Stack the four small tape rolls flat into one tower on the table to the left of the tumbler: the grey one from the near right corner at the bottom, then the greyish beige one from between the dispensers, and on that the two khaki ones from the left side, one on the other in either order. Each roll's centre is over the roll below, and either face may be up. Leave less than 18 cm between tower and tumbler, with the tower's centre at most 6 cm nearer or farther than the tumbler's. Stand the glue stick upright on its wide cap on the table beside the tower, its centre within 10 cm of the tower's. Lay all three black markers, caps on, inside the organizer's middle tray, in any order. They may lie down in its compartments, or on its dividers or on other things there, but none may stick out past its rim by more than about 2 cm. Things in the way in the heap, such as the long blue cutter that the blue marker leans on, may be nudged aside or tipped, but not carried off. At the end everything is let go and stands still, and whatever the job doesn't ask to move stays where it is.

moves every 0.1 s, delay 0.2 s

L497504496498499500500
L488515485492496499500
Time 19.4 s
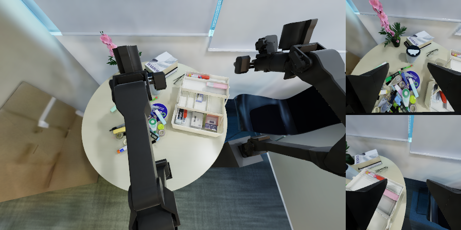C565 R584593357483564575598503520087 L471594331482565574598502522086

L478529469484492496500
L472538453478489494500
L474541441475487492500
L481540434474486489500
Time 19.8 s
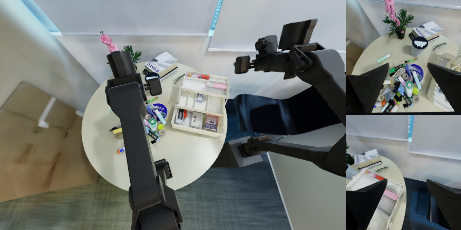C565 R584593357483564575598503520087 L464602322479576561596503529086

L489533433475487487500
L498525439478489487500
L503517452484491488500
L504509471491494492500
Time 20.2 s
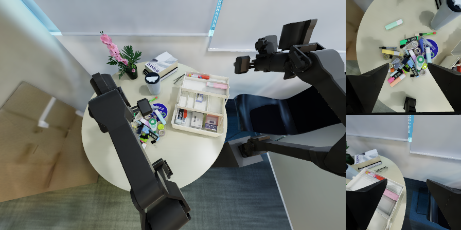C565 R584593357483564575598503520087 L457616296484595527589502545086

L502503488496497497500
L500500498
hold
hold
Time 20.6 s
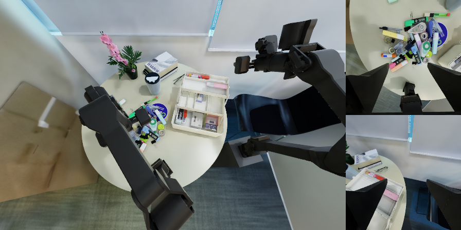C565 R584593357483564575598503520087 L458619286491599515586500551086

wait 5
L500501500
L499503499500496499500
L498506497500491498500
L496508496500486497500
L494510495500482497500
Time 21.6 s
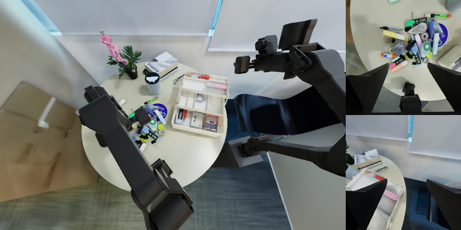C565 R584593357483564575598503520087 L458620286491599514584500554086

L492512494501477497500
L493514493500474496500
L492516492500472496500
L492517490500469496500
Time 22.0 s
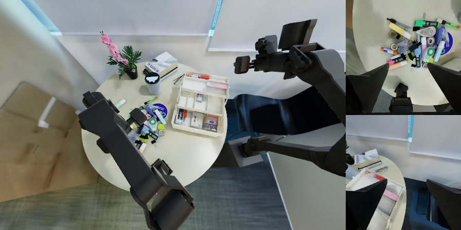C565 R584593357483564575598503520087 L455624284492599512566496575086

L492518488500467495500
L492519488501465495500
L493520487500464495500
L494520487500464496500
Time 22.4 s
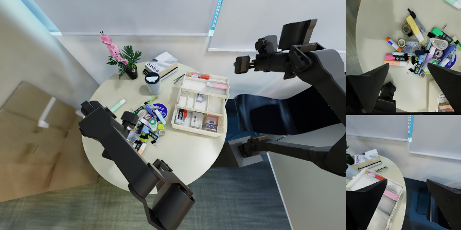C565 R584593357483564575598503520087 L452631280493599508528494596086

L494520486500464496500
L495520485500464496500
L497520486500464496500
L498519486499466497500
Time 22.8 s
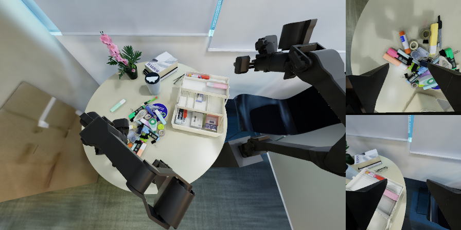C565 R584593357483564575598503520087 L450638274495600505477494597086

L498517486499468497500
L499516487499470497500
L500515488499472497500
L501513489500476498500
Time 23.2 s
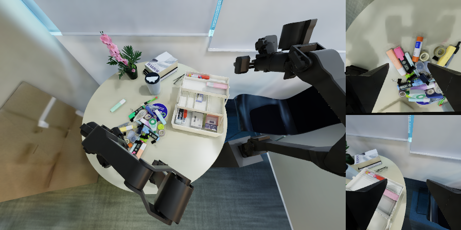C565 R584593357483564575598503520087 L449646269498600501436497577086

L501511490500479498500
L501509492499483499500
L501506495499488499500
L501504497500493499500
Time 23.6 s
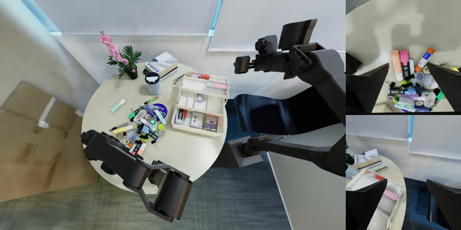C565 R584593357483564575598503520087 L449650265500600500415500552086

L500502498
hold
hold
hold
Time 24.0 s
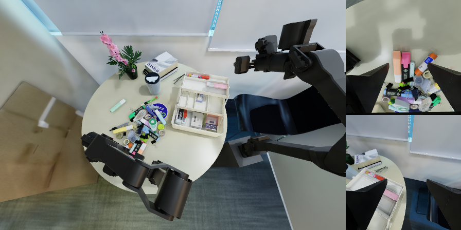C565 R584593357483564575598503520087 L449652263500600499410501544086

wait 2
R503500501 L500500500500500500460
R506500502500502500500 L500499500500500500460
R511500502500504500500 L501503501500501500461
R512500502500504500500 L500507501500501500483
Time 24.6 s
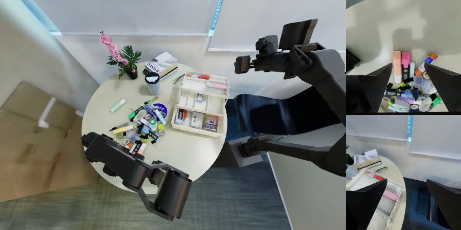C565 R585593357483564575598503519087 L449652263501600499410501544061

R512500502500504500500 L501507501
R511500502500503500500 L500509500
R510500502500503500500 L500513500
R510500501500504500500 L500515500
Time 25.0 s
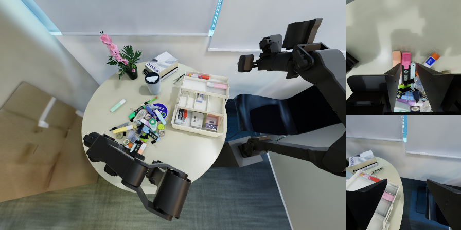C565 R590593358487564576599503514087 L449654264501600499411501545033

R508501501 L500512500
R511500501500503500500 L500507501
R514500502500504500500 L500505500
R511500501500504500500 L501504500
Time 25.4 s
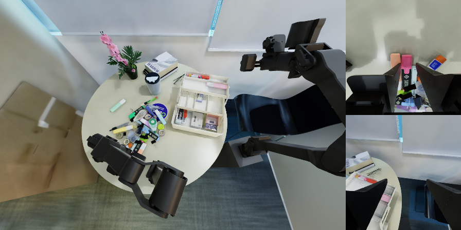C565 R594593359491564576599503509087 L449659264501600499411501545033

R512500500500504500500 L502503499
R513500501500504500500 L505503498
R513501500499504500500 L506503498
R512500501500504500500 L501501500
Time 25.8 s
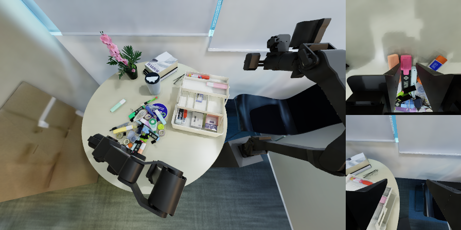C565 R599593359495564577600503504087 L449660264500600500411500545033

R513500501500504500500 L498501501
R512501500500504500500 L497501501
R506500500 L498501500
hold
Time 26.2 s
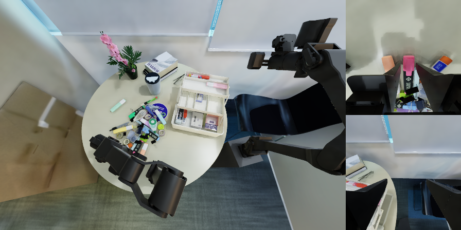C565 R604593359499564577600503498087 L450661263501600499411501545033

L500500500500500501478
L501500500500500500479
L501500501500500500489
L500500500500500500491
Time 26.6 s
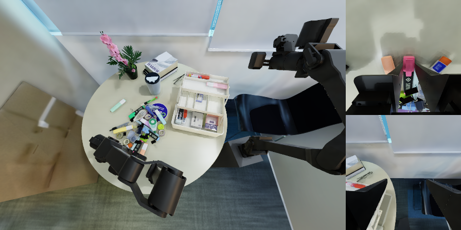C565 R605593359500564577600503497087 L450661264500600500411501545022

L500500499500500500491
L500500500500500500491
R507500500500502500500 L498498496
R513501500500504500500 L495496491
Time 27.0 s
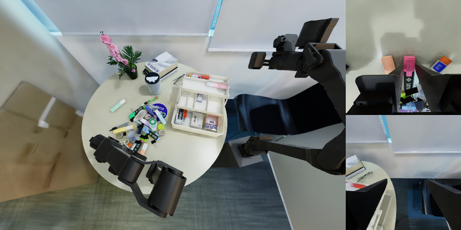C565 R605593359500564577600503497087 L450661263500600500411501545021

R512501499500503500500 L495496491
R512500499500504500500 L495496491
R513501499499504500500 L495496490
R512500500500504500500 L497497491
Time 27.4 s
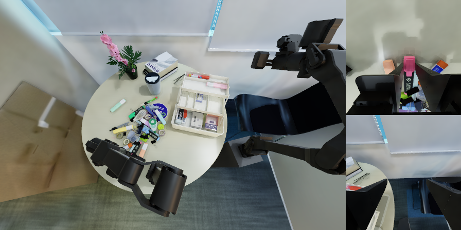C565 R609593359503564577600503493087 L448660261501600500411501545021

R511500500500504500500 L497496492
R512501499500504500500 L496496492
R512501499500503500500 L496496492
R507501499 L498493495
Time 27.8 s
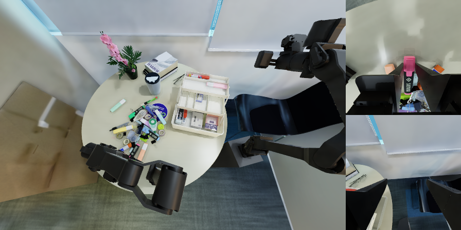C565 R613593358507564577599503488087 L447658257501600500411501545021

R502501499 L500491499
R500500500500501500500 L500490500
R501500500 L500492500
L500493500
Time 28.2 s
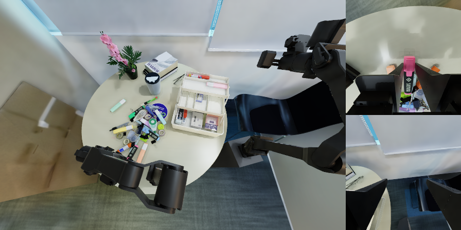C565 R616593358510564576599503485087 L446656256501600500411501545021

R501501500 L500493499
L501494500
L500495500
R500501500 L500495500
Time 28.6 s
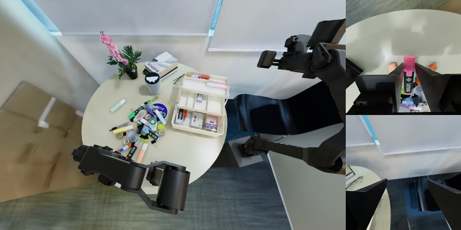C565 R617593358510564576599503484087 L446653256501600500411501545021

L501495500
R501501500 L500495500
L500496499
L500495500
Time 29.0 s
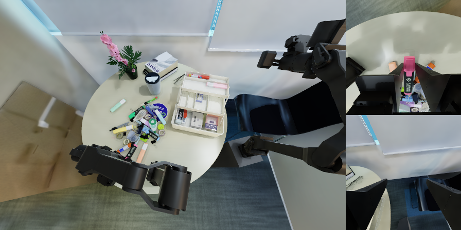C565 R617593358510564576599503484087 L446651256501600500411501545021

R501499500 L500495500
L500495500
R501500500 L500495500
R501500500499501500500 L501496500
